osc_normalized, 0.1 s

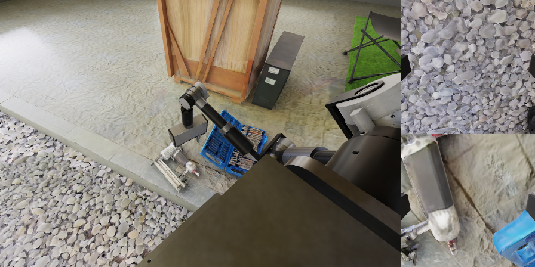R 545 -364 119, 11 -9 -99, -20 -98 7, 79. L 531 415 212, -1 0 -100, -1 -100 0, 82. Base. Head -42 50. Camera 126 -53 822, 48 -43 -77, -67 -74 0

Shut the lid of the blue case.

[-0.009, -0.189, 0.053, -0.063, 0.100, -0.266, -0.94, 0.000, 0.000, 0.000, 0.000, 0.000, 0.000, -1.00, 0.000, 0.000, 0.000, 0.000, 0.000]
